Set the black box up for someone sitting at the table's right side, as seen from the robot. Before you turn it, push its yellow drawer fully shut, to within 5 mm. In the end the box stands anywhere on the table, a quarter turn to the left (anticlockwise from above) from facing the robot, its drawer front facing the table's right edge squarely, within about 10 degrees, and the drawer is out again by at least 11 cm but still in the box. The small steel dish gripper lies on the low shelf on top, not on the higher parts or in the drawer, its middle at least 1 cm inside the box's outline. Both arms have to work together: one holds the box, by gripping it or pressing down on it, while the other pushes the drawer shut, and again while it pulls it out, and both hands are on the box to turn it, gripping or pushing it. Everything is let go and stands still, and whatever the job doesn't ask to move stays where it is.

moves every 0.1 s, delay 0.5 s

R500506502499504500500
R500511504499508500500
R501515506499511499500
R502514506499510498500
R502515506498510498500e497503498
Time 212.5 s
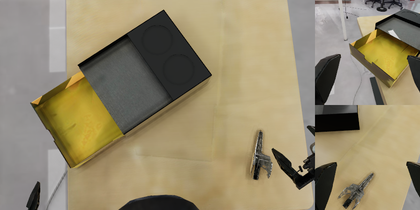C579 R568673262459560568586502550082e577669199 L431675242522526594598497478082e456683182

R502516506498511498500e496503498
R498516505498510499500
R498515504498509499500
R499515502498509498500
R499516500498510498500
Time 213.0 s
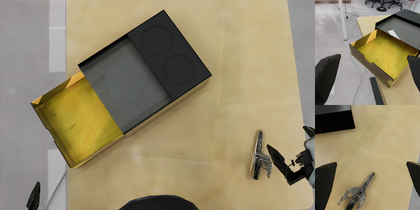C579 R569678264468561572592503538082e574672199 L431675242522526594598497478082e456684182

R498517499498510499500
R495514499499508500500
R496513498500509499500
R495513496499508499500
R493513496499508500500
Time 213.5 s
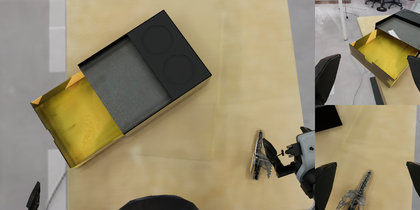C579 R569685266481564575597502523082e572674198 L431675242522526594598497478082e456684182

R494511497499508500500
R494511495499507500500
R494509495500506500500e497493485
R494508495500506500500
R494506497500506500500
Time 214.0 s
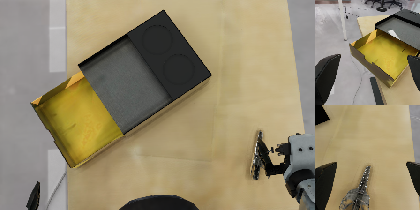C579 R568692264492566575600502508082e569674193 L431675242522526594598497478082e456684182

R495506497500505500500
R495506496500504500500e499493490
R496504497500503500500
R496503498500503500500
R496503497500503500500
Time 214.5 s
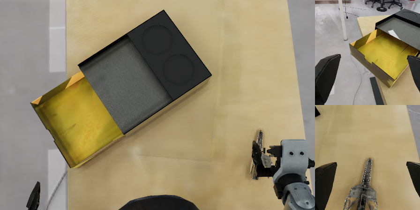C579 R567696262501567574600502496082e567672189 L431675242522526594598497478082e456684182

R496504497500503500500
R496504497500503500500
R497502498
R498503497500503500500
R499502498
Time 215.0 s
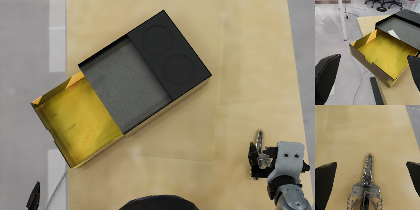C579 R567699260506568573599501490082e567671186 L431675242522526594598497478082e456684182

R499502498500503499500
R500502497500503498500
R499503497500503499500
R498503498500503499500
R499502498500503499500
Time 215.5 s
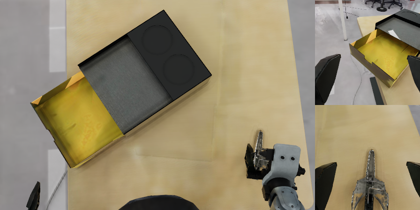C579 R565700259508569572599503487082e566670184 L431675242522526594598497478082e456684182

R499503497e502495496
R499502498500502499500e503493496
hold
hold
hold
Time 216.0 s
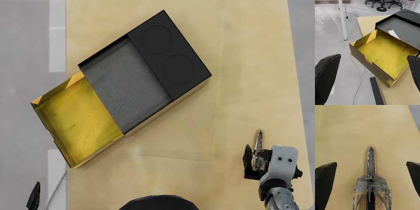C579 R565702258512569571598502482082e565669183 L431675242522526594598497478082e456684182

hold
hold
hold
hold
hold
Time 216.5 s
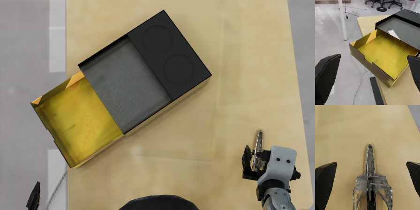C579 R565703258514569571598501480082e566668183 L431675242522526594598497478082e456684182

hold
R500503499
R500506498
R500509497
R500510497
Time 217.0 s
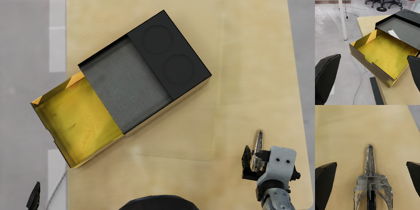C579 R565703258514569571598501480082e566668183 L431675242522526594598497478082e456684182

R500510497e501494496
R500508498e503493497
R499507499
R500506499
R500506498
R500506498
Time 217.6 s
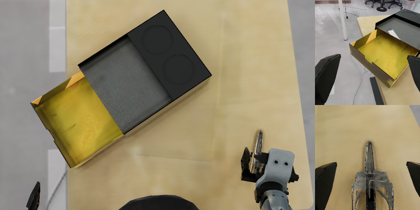C579 R565705256515569571598500479082e565667181 L431675242522526594598497478082e456684182

R500506499
R500506498e504495499
R500506498e505494499
R500506498
R500506499
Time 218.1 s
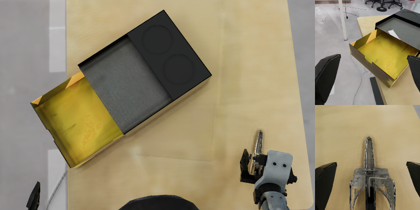C579 R565708256515569571598500479082e566666180 L431675242522526594598497478082e456684182

R501506498
R501506498
R501505498
R501506498
R500505498e504496500
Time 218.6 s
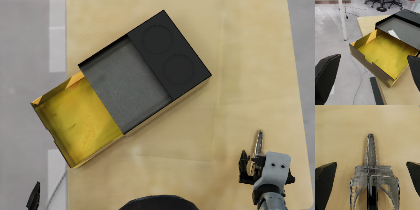C579 R565709255514569571598501480082e566665180 L431675242522526594598497478082e456684182

R499504499500500501460e504496500
R499502499500500501460
R500502499500501501460
R501502499500501501460
R501502499499500500460
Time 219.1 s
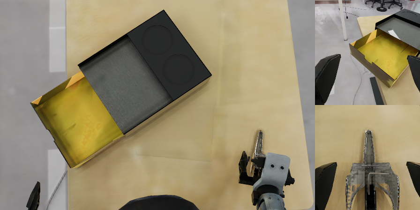C579 R565711255515569571598500479082e566664180 L431675242522526594598497478082e456684182

R500502498499500500460
R500502498499500500460
R500502498
R500502499
hold
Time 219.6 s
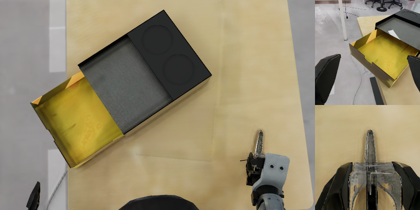C579 R565711255514568572598501480045e568663180 L431675242522526594598497478082e456684182

R500501498
R500501499
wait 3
R499484505500498500490
R498468511500495500490
R490458520501489500490
R481453528504485501490
R480467522503487501490
R483478516503491502490
R486486513503494501490
R487487514503494501490e512495520
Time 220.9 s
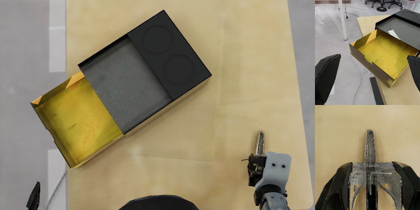C579 R565707255512571569599499484045e570662182 L431675242522526594598497478082e456684182

R487487514503494501490e512494521
R487489512502495501490
R488489513503496501490
R487490513502495501490
R487491513502495501490
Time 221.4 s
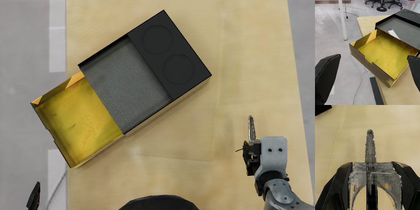C579 R557697263498571571600500503045e579661193 L431675242522526594598497478082e456684182

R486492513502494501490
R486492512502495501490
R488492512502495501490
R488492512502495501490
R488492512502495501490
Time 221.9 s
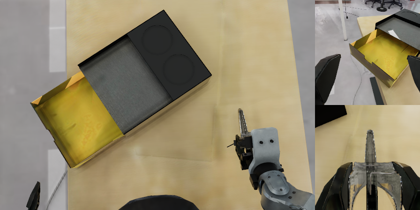C579 R552695266492571570599500511045e583659200 L431675242522526594598497478082e456684182

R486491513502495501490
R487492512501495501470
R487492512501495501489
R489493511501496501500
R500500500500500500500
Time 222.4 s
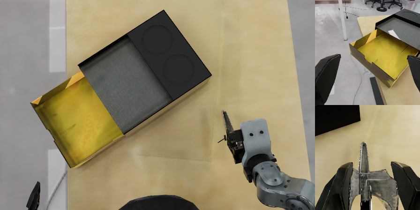C579 R546693271484570569597500522031e584659209 L431675242522526594598497478082e456684182

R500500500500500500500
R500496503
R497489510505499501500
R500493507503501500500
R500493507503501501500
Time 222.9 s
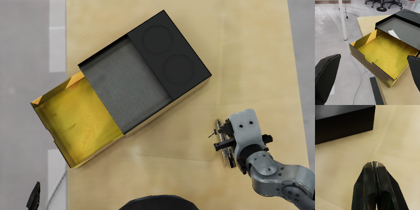C579 R541692273478571567595501530000e585659216 L431675242522526594598497478082e456684182

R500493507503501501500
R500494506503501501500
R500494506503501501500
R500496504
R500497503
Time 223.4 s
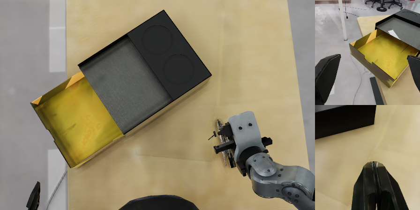C579 R541693272478572565595501531000e585658215 L431675242522526594598497478082e456684182

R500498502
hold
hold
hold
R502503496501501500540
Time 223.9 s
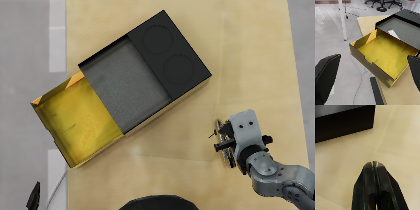C579 R541692273478571567595501530000e585658216 L431675242522526594598497478082e456684182

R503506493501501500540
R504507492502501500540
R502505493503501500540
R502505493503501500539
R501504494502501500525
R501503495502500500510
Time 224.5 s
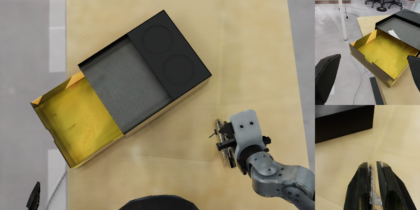C579 R542693272480571567596501528029e584659214 L431675242522526594598497478082e456684182

R500503495
R500504494502500501500
R500503495
R500503495
R499502495501500500500
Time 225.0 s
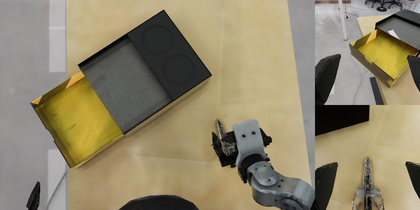C579 R543695269481570569597500526081e583661207 L431675242522526594598497478082e456684182

R499502495
R498502496
R499503495
R498503495e501494495
R498503494500500501500e502494494
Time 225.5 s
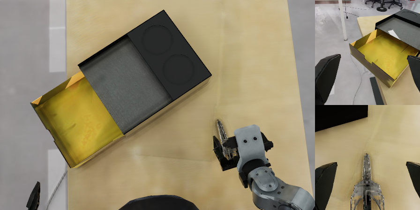C579 R545697267482569570597500524081e583661203 L431675242522526594598497478082e456684182

R497503494
R497503495
R498503495501500501500
R498504494
R498503494
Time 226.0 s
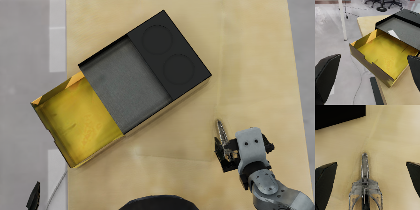C579 R545698267483568571597499524081e582661201 L431675242522526594598497478082e456684182

R497503494e502494496
R496502495e502494498
R496501496
R497501497
R498501497
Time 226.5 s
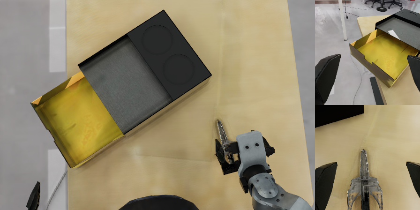C579 R546699265484567572598499522081e582660199 L431675242522526594598497478082e456684182

R498502497
R497502497
R498501497
R498501498
hold
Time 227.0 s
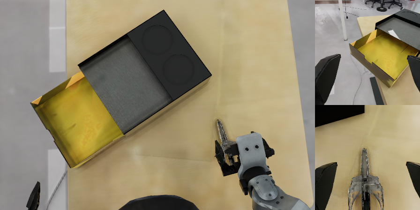C579 R546699265484567573598500522081e582659199 L431675242522526594598497478082e456684182

hold
hold
hold
hold
R500506499
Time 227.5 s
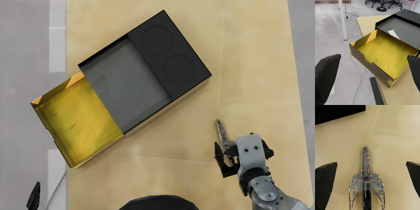C579 R546700264483567572597500523081e582659198 L431675242522526594598497478082e456684182

R499512498
R500516498499500500500
R500518498
R500518498498499500500
R500518498e499503502
R500518498
R499517498499499499500
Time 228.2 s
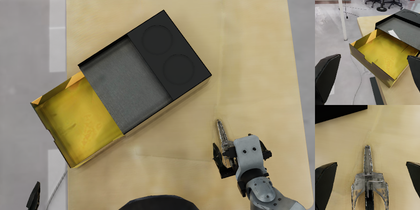C579 R545702264483567572597501523081e582660197 L431675242522526594598497478082e456684182

R499512498
R500507498499499500460
R501503499499500500460
R501501501500500500460
R501501500500500500460
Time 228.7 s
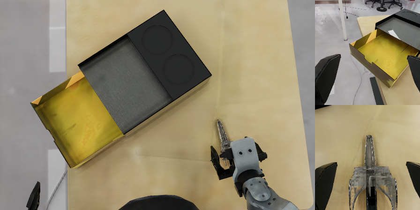C579 R544710263482569570597501524081e580662197 L431675242522526594598497478082e456684182

R501501499499500500460
R501501500500500500460
R501500500500500500460
R500479504
R499456509
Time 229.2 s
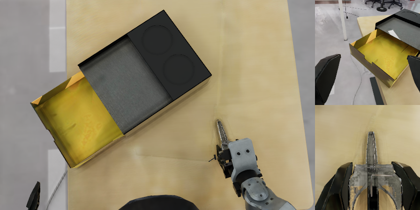C579 R544711262481569570597501525045e580663197 L431675242522526594598497478082e456684182

R497460508
R497478504
R499495500
R501497501
R500498501
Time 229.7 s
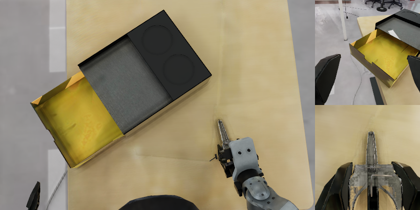C579 R545708263481570569597500525045e581662198 L431675242522526594598497478082e456684182

R500498501
hold
hold
hold
hold
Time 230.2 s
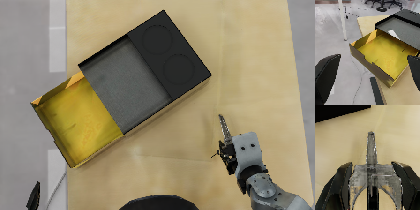C579 R544701264481569569597501526045e583659201 L431675242522526594598497478082e456684182

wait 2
R498486508500498500490
R495473515500496500490
R491465521499494500490
R488467521498494500490
R489479517498496500490
R490490511497499501490
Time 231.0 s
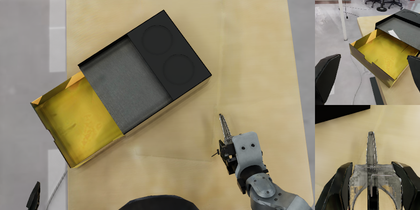C579 R544700265481569570597501525045e584658204 L431675242522526594598497478082e456684182

R491498508497500501490
R492498509498499500490
R492498510
R496499508
R495501507498500499490
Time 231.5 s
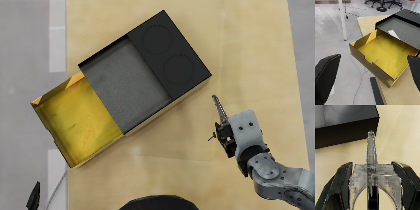C579 R539686274474568569594500535045e587652217 L431675242522526594598497478082e456684182

R494502508e496496516
R490500510499499499490e494496519
R490502510498499499490
R490503510
R494502508
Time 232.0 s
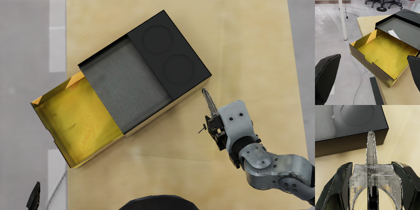C579 R533684277471568567593502538045e585651226 L431675242522526594598497478082e456684182

R495502508499501499490
R493502509
R488501511
R489501512499501499490
R490500512
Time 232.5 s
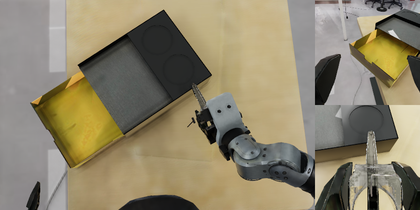C579 R527684281469568566591502542045e583650233 L431675242522526594598497478082e456684182

R494499510
R493499510
R492499512501502499490
R493498510
R500498508e494508503
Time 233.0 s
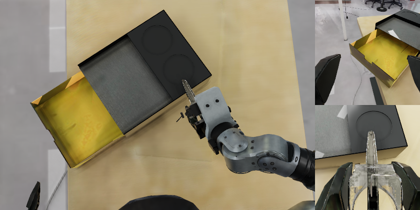C579 R521685284467568565590502543045e579650240 L431675242522526594598497478082e456684182

R503497506e498506500
R501495506
R503494507
R502495506
R501496505
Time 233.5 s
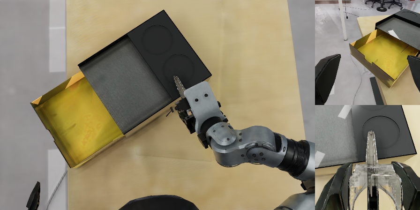C579 R518686286468569565590502543045e576654243 L431675242522526594598497478082e456684182

R501497503
R500498502
hold
hold
hold
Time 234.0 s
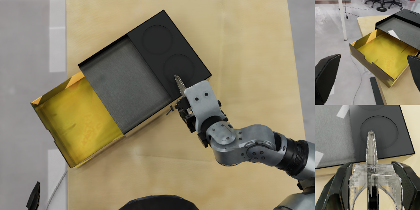C579 R518685287469569566591501542045e575655243 L431675242522526594598497478082e456684182

R494500502
R489500505
R485502506
R487504505
R487504505
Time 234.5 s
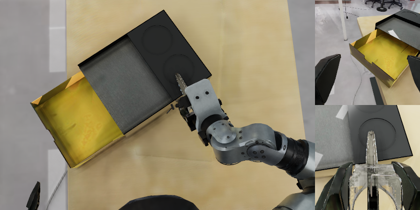C579 R518685287469568566591501542045e574655244 L431675242522526594598497478082e456684182

R487504505
R486504505
R486504506
R487503507
R487503507e482510506
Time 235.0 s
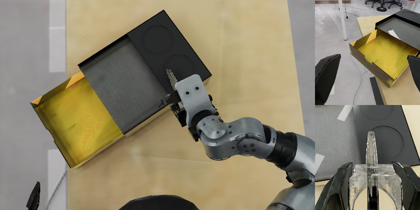C579 R513684289468568566591502542045e570657248 L431675242522526594598497478082e456684182

R486503507e481511505
R486501507
R489500509
R486500507
R485502506
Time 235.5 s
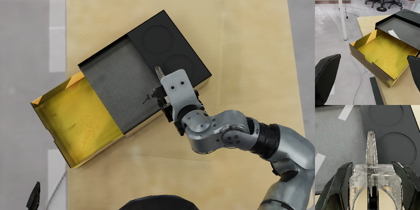C579 R506686292469569565591502542045e563659252 L431675242522526594598497478082e456684182

R485502506e480507502
R485501507e479508501
R485500507
R488500509
R485499507
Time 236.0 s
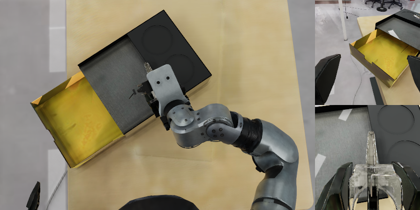C579 R500686294468569565591502542045e556662254 L431675242522526594598497478082e456684182

R483500505
R483501505e482503500
R483501504e482504499
R485499505
R490499505
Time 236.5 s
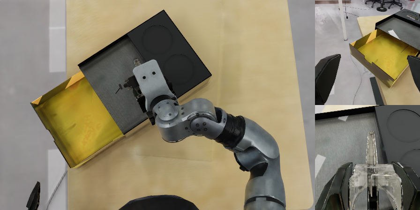C579 R493687297470569566591501541045e548664256 L431675242522526594598497478082e456684182

R488498503
R487499502
R487499502
R488499501
R489499501
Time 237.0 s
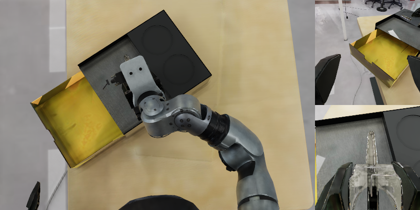C579 R488688299471569566591500540045e541664256 L431675242522526594598497478082e456684182

R489498501
R490498501
R490498500502497500490
R490498499502497500490
R491498500
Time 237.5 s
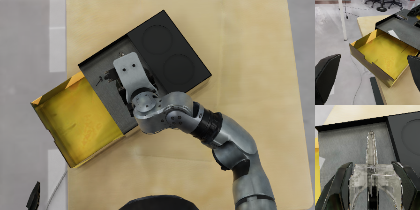C579 R484688301471569566592500540045e538663257 L431675242522526594598497478082e456684182

R491498500
R491498500
R490498499
R490497499
R490497500
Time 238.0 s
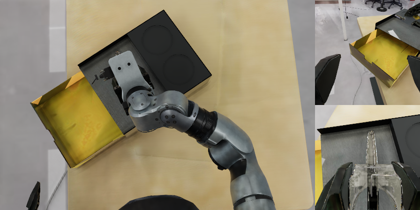C579 R482688302471569566592500540045e536662257 L431675242522526594598497478082e456684182

R491497500
R491498500
R491498500
R492497499
R494497499
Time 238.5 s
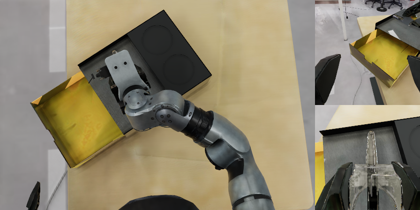C579 R480689303471569566592500540045e534661257 L431675242522526594598497478082e456684182

R494497498
R494497498
R494497498
R496497499
R497498499
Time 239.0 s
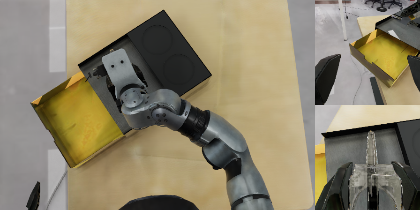C579 R479689303471569566592500540045e533660257 L431675242522526594598497478082e456684182

R498498499
hold
hold
hold
hold
